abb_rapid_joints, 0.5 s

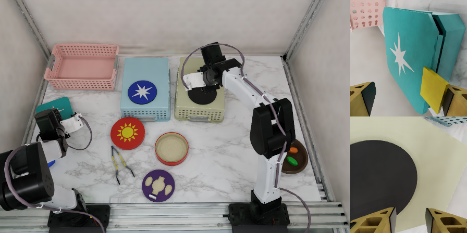R joints 22 114 97 -41 2 -87, 481 -135 145, 50 14 -85, 82 23 52, 31. L joints 20 84 24 23 -6 87, 341 440 71, 73 35 -59, -53 -25 -81, 64. Camera -170 -2 969, 51 -2 -86, -1 -100 1
T_ROB_R: MoveAbsJ [21.6,114.4,96.7,-41.1,2.4,-86.7], vmax, fine, tool0;
T_ROB_R: g_MoveTo 31.2;
T_ROB_L: MoveAbsJ [20.1,83.7,24.4,23.3,-6.5,86.7], vmax, fine, tool0;
T_ROB_L: g_MoveTo 64.5;

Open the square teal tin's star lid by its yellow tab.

T_ROB_R: g_MoveTo 30.1;
T_ROB_L: MoveAbsJ [19.8,77.0,28.8,13.5,-7.3,86.3], vmax, fine, tool0;
T_ROB_L: g_MoveTo 65.8;
